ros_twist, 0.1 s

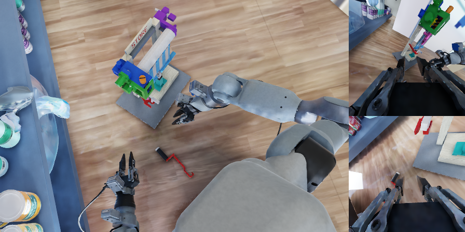R 363 -214 130, 31 53 -79, 55 -78 -31, 34. L 368 20 252, 69 -67 -27, -50 -71 50, 30. Camera 116 44 1433, 19 -20 -96, -72 -69 0

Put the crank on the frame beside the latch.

right_twist: {linear: {x: -0.044, y: 0.034, z: -0.048}, angular: {x: -0.13, y: 0.48, z: -0.27}}
right_gripper: {position: 0.034}
left_twist: {linear: {x: 0.000, y: 0.000, z: 0.000}, angular: {x: 0.00, y: 0.00, z: 0.00}}
left_gripper: {position: 0.030}
